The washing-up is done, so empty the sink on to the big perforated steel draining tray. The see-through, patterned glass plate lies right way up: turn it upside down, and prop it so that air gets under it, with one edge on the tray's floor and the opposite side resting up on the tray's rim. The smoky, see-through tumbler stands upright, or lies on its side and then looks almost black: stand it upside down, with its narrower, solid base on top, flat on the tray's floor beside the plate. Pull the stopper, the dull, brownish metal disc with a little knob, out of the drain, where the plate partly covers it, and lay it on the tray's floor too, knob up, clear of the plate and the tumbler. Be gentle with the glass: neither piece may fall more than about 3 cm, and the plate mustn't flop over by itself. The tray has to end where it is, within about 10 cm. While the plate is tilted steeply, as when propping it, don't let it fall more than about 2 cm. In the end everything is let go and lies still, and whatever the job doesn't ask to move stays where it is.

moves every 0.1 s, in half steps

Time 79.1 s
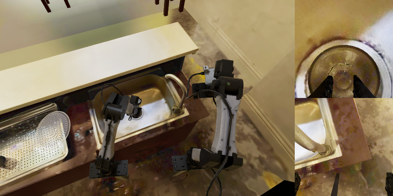C561 R566664353497588548600499508094 L477781382511591540596502471025

L498504493498500501475
L497504495498500501475
L498504493498500501488
L498504493498500501488
L499504496498500501488
L499504496
L497504495
L499504496
L499504496
L499502498
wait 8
L499480498
L499460498
L478418488500496500490
L460376479502490501490
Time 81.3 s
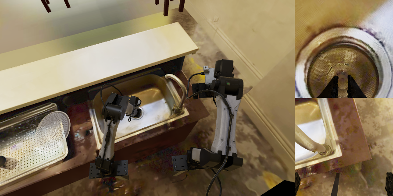C561 R566664353497588548600499508094 L475780376509594534596502471013

L434328485511484497490
L417300503522476495490
L396292512529468493490
L387302506528466495490
L379320487524462496490
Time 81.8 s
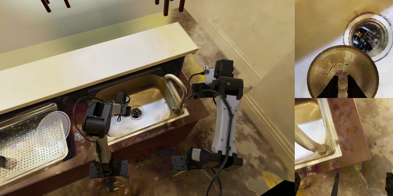C561 R566664353497588548600499508094 L458751368504593537599502485013

L374332475521460497490
L367344465521456497490
L361350462521454499490
L353362455520448501490
L349370452520446501490
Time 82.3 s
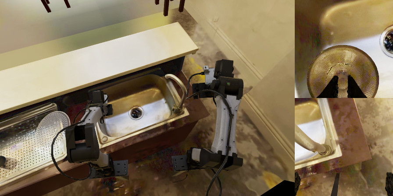C561 R566664353497588548600499508094 L431729358492591540599502516013

L341378452522442504490
L336378457523442506490
L330380464526442511490
L324380468529442514490
L321390465528444518490
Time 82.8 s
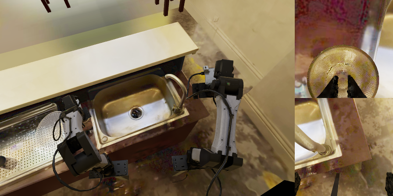C561 R566664353497588548600499508094 L399718344476591533584502554013

L317398464528444520490
L311412465525448521490
L307426462522450520490
L303432461521454522490
L300428460521458524490
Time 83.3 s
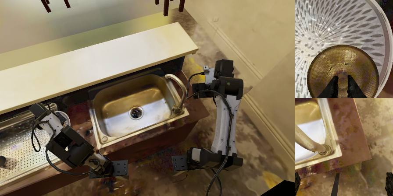C561 R566664353497588548600499508094 L366715332464590524559502580013

L297432461520462526490
L293434462518464527490
L295446461516468527490
L296456457514472524490
L307470454511474521490
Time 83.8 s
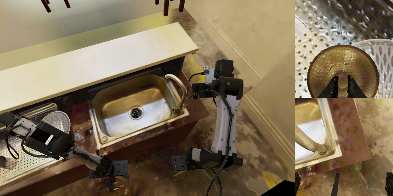C561 R566664353497588548600499508094 L331719321458589515539502592013

L318480454508476519490
L354488464506484516490
L385494472507488514490
L424506482507492514490
L439512490508494519490
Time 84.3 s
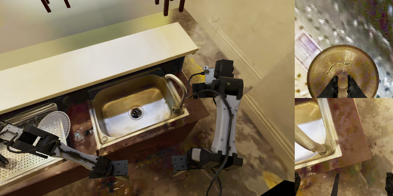C561 R566664353497588548600499508094 L312733315461592510530502595013

L447500496509496521490
L445486498509498527490
L449484497508498523490
L456484495507498520490
L462484494508496519490
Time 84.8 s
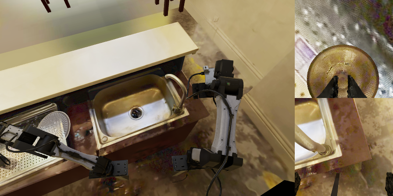C561 R566664353497588548600499508094 L310734316458590511530502595013

L463484492508496517490
L465484493506496516490
L467486491507498514490
L469486492505498514490
L471486492505498514490
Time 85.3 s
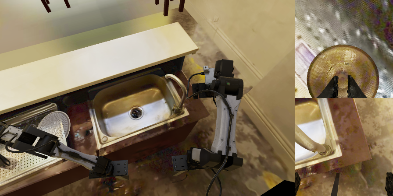C561 R566664353497588548600499508094 L308734316455589512529502596013

L475486493505498512490
L482488497504498509490
L488488499
L493488502
L497490503
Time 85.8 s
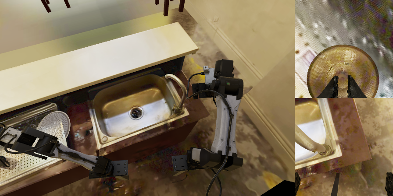C561 R566664353497588548600499508094 L306734315452587513528501596013

L497490503
L497490503
L497490503
L497490503
L497490503
L497490503
L497490503
L497490503
L497490503
L498492501
L498492501499500502524
L497492503499500502524
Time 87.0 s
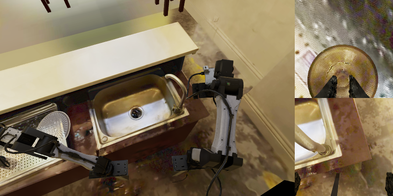C561 R566664353497588548600499508094 L306734315452587513528501596026

L504472501499500502521
L511452499
L529408493500500500516
L547366487500500500515
L565330482499500502538
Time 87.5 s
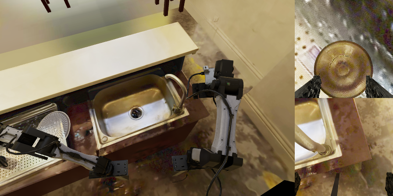C561 R566664353497588548600499508094 L309726314452587513528501596059

L578320479499500502531
L578360479499500498528
L573410480498500491513
L555464486497500487507
L542490490495500486500
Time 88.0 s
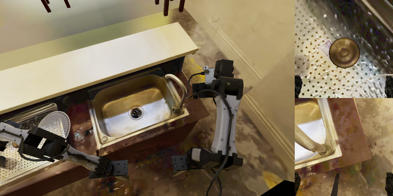C561 R566664353497588548600499508094 L316703311449585514528502596093

L530494495496502491500
L524490496498500493500
L522486495
L520486495
L516484496
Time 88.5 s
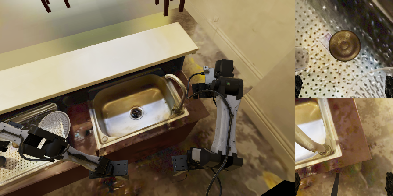C561 R566664353497588548600499508094 L319705311452587512528502596093

L511482499
L504480499
L500484500
L498492499
hold
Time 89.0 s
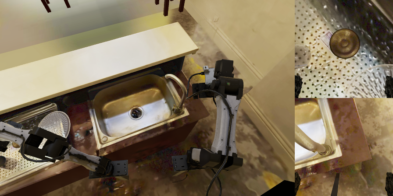C561 R566664353497588548600499508094 L320702310452587512528502596093

hold
hold
hold
hold
hold
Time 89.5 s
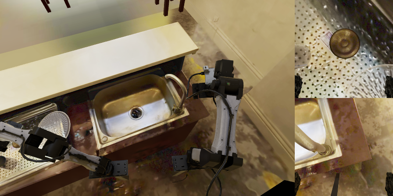C561 R566664353497588548600499508094 L320702310452587512528502596093

hold
hold
hold
hold
hold
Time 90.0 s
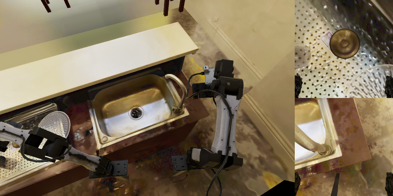C561 R566664353497588548600499508094 L320702310452587512528502596093

hold
hold
hold
hold
hold
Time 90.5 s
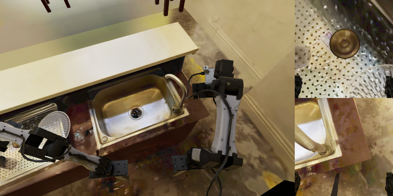C561 R566664353497588548600499508094 L320702310452587512528502596093

done
